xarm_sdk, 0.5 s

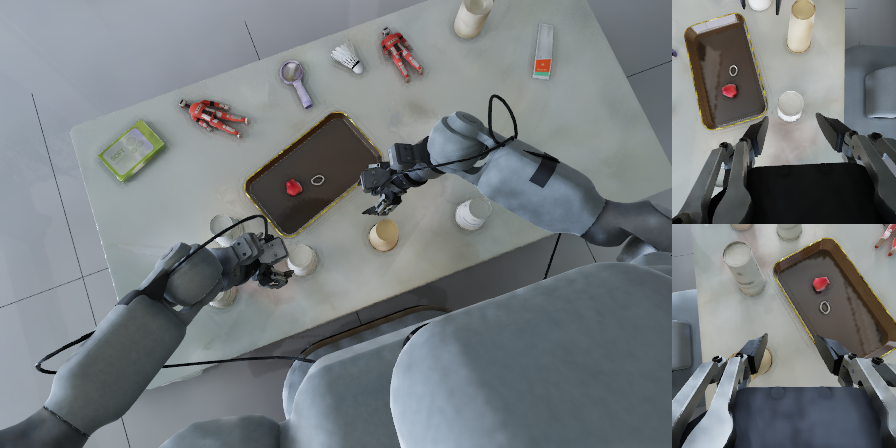R 359 -58 114, 7 47 -88, 99 -14 0, 66. L 284 146 140, 7 -41 -91, -99 -17 0, 65. Camera 121 85 1156, 19 -6 -98, -32 -95 0
right.set_servo_cartesian([359.3, -57.9, 114.0, 179.7, -28.7, 82.0])
right.set_gripper_position(556)
left.set_servo_cartesian([283.5, 146.0, 140.3, -179.9, -24.8, -80.3])
left.set_gripper_position(552)

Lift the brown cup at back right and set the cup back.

right.set_servo_cartesian([305.0, -91.5, 115.2, 180.0, -26.7, 81.2])
right.set_gripper_position(555)
left.set_servo_cartesian([284.3, 146.6, 141.0, -180.0, -24.9, -80.3])
left.set_gripper_position(555)
